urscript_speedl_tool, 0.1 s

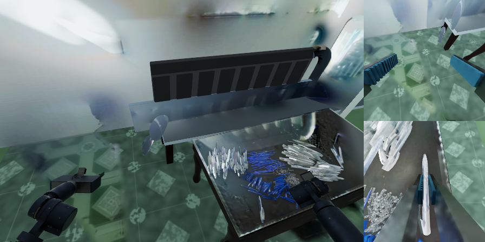R 673 823 374, 55 79 27, 25 15 -96, 9. L -410 754 428, 0 67 74, 100 0 -1, 92. Base. Camera 846, 2 68 73, 100 -2 0

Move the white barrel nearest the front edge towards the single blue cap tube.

speedl(in_tool([-0.007, 0.004, 0.012, 0.00, 0.00, 0.00]), a=5) # right
rq_move(255) # right
speedl(in_tool([0.000, 0.000, 0.000, 0.00, 0.00, 0.00]), a=5) # left
rq_move(1) # left
set_base([0.000, 0.000, 0.00])
